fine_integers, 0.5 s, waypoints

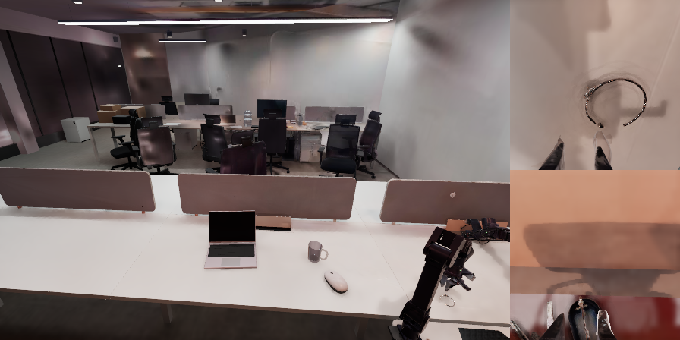R 694 -409 -15, 73 3 -68, 3 -100 -2, 20. L 196 59 61, -2 2 -100, -98 -18 1, 19. Camera -681 869 976, 92 7 -38, 8 -100 0
69409,-40869,-1495,-28580,-263,-12402,1972,19638,5853,6091,-24136,20048,364,1923

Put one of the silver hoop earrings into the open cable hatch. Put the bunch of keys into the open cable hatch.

69269,-41656,-1417,-28782,50,-12425,2002,19565,5044,3804,-23913,20351,273,2046
